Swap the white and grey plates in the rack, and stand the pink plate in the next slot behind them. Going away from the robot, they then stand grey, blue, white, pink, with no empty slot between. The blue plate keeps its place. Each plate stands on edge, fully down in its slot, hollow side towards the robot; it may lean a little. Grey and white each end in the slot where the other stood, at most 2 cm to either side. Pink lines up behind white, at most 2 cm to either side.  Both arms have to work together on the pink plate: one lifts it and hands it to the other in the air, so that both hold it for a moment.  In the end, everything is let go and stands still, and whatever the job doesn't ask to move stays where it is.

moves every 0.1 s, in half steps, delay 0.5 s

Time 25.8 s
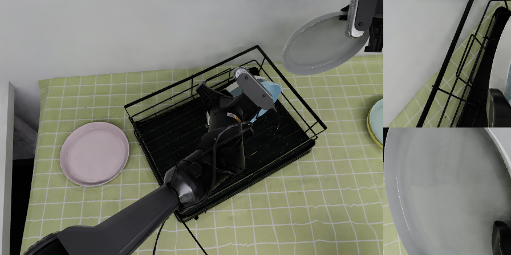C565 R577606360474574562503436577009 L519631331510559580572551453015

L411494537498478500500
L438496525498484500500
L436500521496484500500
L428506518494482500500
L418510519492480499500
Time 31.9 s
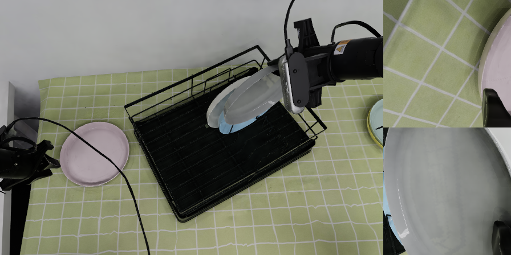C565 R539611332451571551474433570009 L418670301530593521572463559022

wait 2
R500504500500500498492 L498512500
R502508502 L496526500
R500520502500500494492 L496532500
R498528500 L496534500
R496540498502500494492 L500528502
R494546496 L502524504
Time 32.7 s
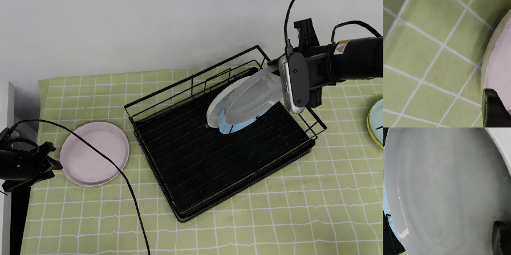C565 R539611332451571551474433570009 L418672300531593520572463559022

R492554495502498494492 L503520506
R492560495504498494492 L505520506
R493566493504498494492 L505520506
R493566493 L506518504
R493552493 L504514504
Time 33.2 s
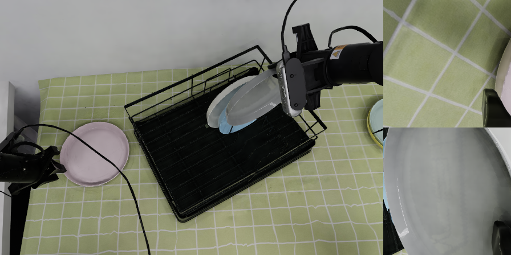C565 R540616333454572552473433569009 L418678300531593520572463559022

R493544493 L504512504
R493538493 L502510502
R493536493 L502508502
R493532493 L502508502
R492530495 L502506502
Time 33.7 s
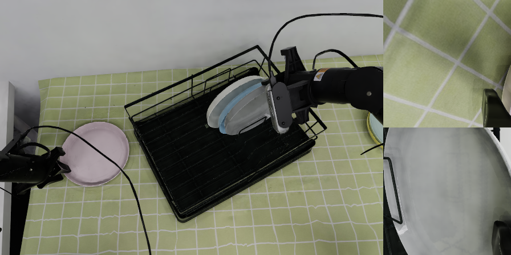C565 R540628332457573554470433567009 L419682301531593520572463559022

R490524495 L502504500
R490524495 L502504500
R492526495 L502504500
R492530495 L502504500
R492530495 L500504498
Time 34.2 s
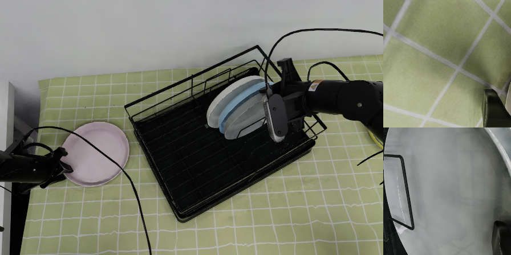C565 R540634332457572555470432566009 L420683302531593520572463559022

R492524495 L500504498500500500478
R492520495 L500504498500500500478
R492516495 L500502500500500500491
R492514495
R492514495
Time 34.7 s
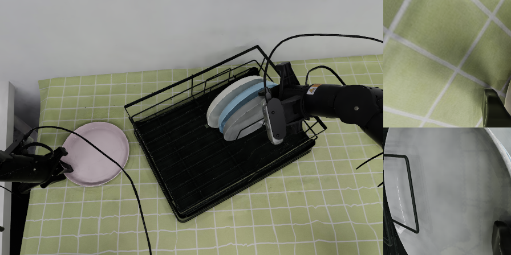C565 R540637332457571555470431566009 L420683302531593520572463559022

R492514495
R494512496
R496508498
R498506498
R498504498
hold
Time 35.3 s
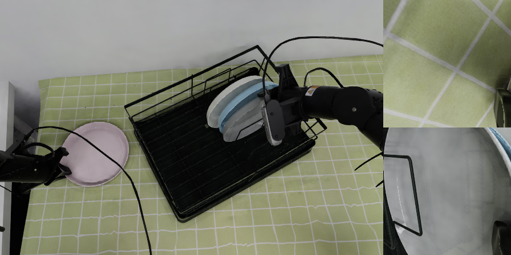C565 R540638332457572554470431566009 L420684302531593521572463559004

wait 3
R500502498500500498514 L498474502
R500502498500500498508 L498448504502500502498
R507492493500500500505 L490430527513500511498
R515482487 L482418553522502520498
R513484487 L488432551523502516498
R520470480 L485428565528504520498
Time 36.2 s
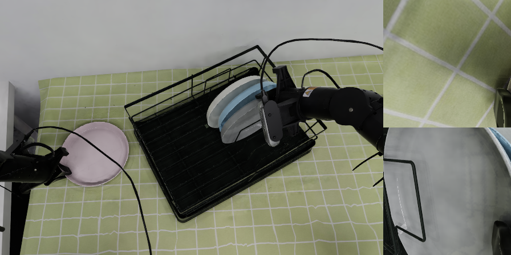C565 R539639331456572554470432567009 L420684302531593521572463559004

R526458474 L480420577536504525498
R524436478498500498500 L478402593544504532498
R519422486498502500500 L478388598547504534498
R510426501498506504500 L484386591546504530498
R503436510499508508500 L487386581542504528498
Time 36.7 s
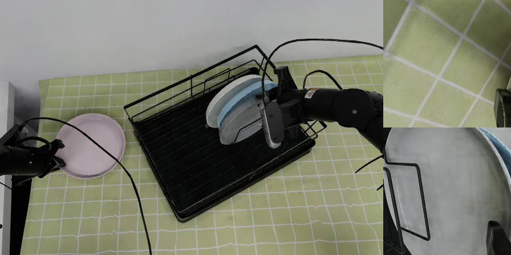C565 R539637330455572554471432567016 L418677306524594526576465556004

R499452516499508508500 L492396568538504521498
R497460518497508508500 L495394564538504521498
R494464520495508510500 L497388562538502521498
R496470522495508510500 L499386560539502519498
R496468522495508510500 L505380559541502519498
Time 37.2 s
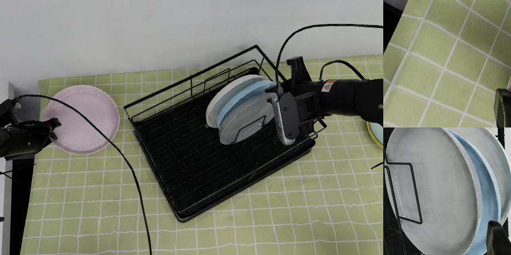C565 R541626327455572553473433569016 L414664322508589546583469546004

R492466521493510511500 L511378557541502519498
R492468519493508511500 L514382553539502519498
R492466519493508511500 L524382552541504517498
R490464519493508511500 L532380551541506519498
R493468517495508512500 L530390545537506517498
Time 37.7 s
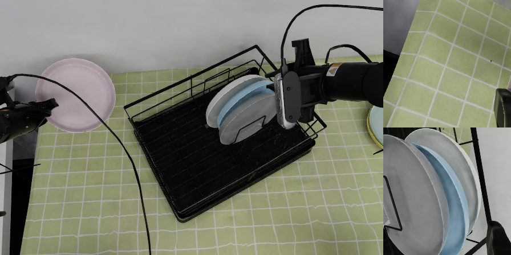C565 R539618330453570554482432571016 L412652332498579561588473539004

R493466517493508513500 L543392544539506515498
R491466517493508513500 L552394545539506515498
R493468515493508511500 L549402538537506513498
R493468513493508511500 L557410533535508511498
R493466513493508513500 L566414532535508511498
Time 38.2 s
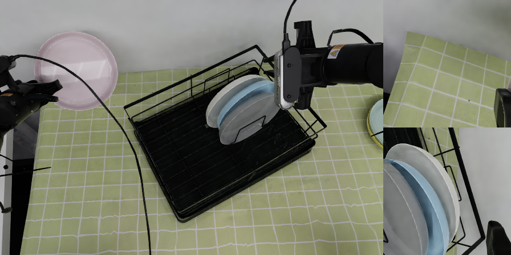C565 R537612334451568554491434575016 L416639342492566575593477530004

R493468513495508512500 L566422528533508511498
R495468514495508512500 L575430520531508509498
R495468514493508511500 L577438516529510508498
R495468514493506511500 L583444515529512508498
R495468512493506511500 L587446511530514506498
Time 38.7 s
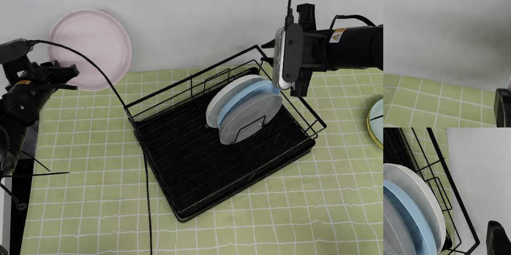C565 R534605337448566554500437578016 L426629350491552585596482520004

R495470510493506511500 L590450507530514506498
R495470510493508513500 L592454504530514504498
R497478508495506510500 L566456504524508502498
R497476508495506510500 L564456497524508502498
R497474508495504510500 L569454494524508502498
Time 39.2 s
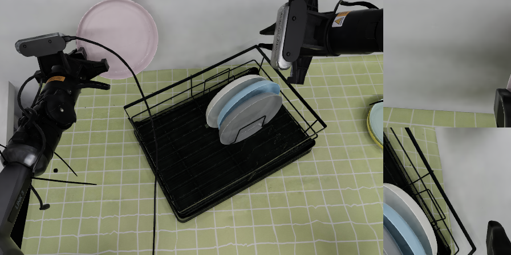C565 R532599339446564554509441580016 L442624355495539592599488511004

R497470508493506511500 L581452491526510502498
R500478506495504508500 L563454493522508500498
R502486504498502506500 L561454489524508500498
R504494504 L568454484526508500498
R504496504 L576454478526510500498
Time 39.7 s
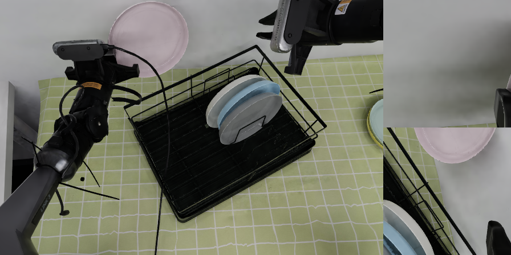C565 R531595341443563554516445582016 L458622355502529596600493500004

R504496504 L562454481522508500498
R504496504 L550454482520506498498
R504496502 L540454483520504496498
L538456483518504496498
L531456485518502496498
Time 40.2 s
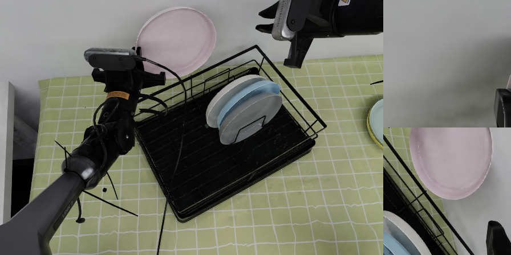C565 R530592341442561553521448583016 L476621353510518598599498490004

L525458486516502495498
L519458490514502495498
L515460489512500495498
L515460491512500495498
L515460489512500495498
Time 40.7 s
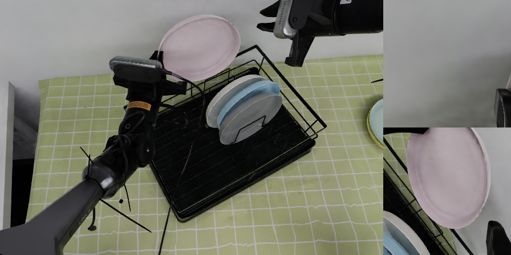C565 R530591342442561553521448583016 L485619350515511598599501485004

L515462491512502495498
L509462493513500493498
L504462494511500493498
L500462496509500493498
L500462498509500493498
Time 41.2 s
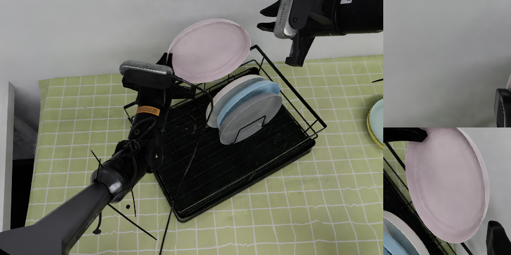C565 R530591342441561553521448583016 L490619348517508598598503483004

L500462498509500493498
L500462498509500493498
L500464498509500493498
L500466498508500495498
L500470498506500497498
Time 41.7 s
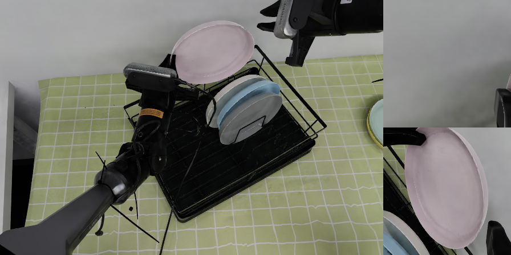C565 R530591342441561553521448583016 L491619348518507598598504482004

L500480498
L502492500
hold
L500504500
L500506500
L500506500
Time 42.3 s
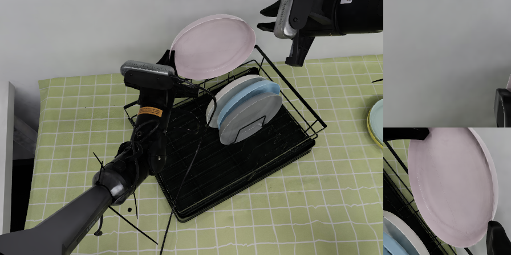C565 R530591342441561553521448583016 L490614347517502598598501483004

L500506500
L500506500
L500504500
L500504500
L500504500
L500504500
L500504500
hold
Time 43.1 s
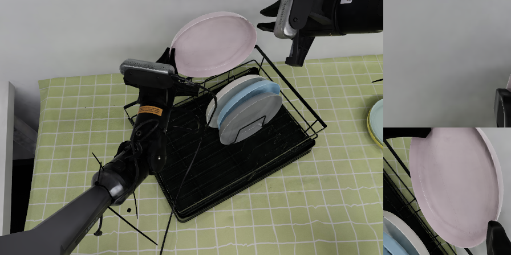C565 R530591342441561553521448583016 L491613347518502598598501482004

L500504500
hold
R484514519
R471526536504498500500
R471524534
R469526532
R468520525
R474512518
R478512520
R480510522
R482510523
R484510521
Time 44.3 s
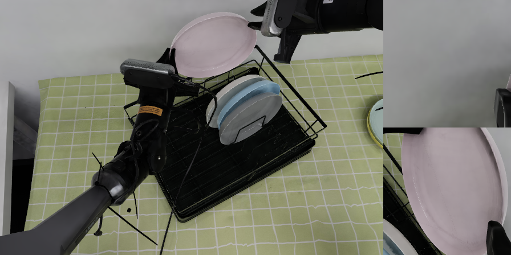C565 R527596347441561553520448583016 L491614347518502598598501482004

R487510517
R487508517
R489506513
R489506513
R489508513
